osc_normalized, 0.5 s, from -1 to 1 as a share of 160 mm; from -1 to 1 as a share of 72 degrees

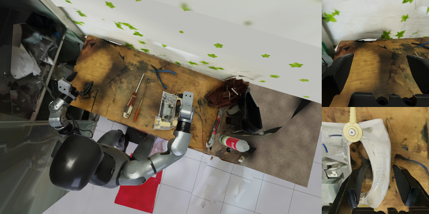R 318 -261 44, 16 4 -99, 12 -99 -2, 45. L 292 229 166, 94 -20 -28, -20 -98 3, 82. Camera 229 -167 940, 7 2 -100, 32 -95 0

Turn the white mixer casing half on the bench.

[0.003, -0.001, -0.055, 0.000, 0.000, 0.000, -0.07, 0.000, 0.000, 0.000, 0.000, 0.000, 0.000, -1.00]
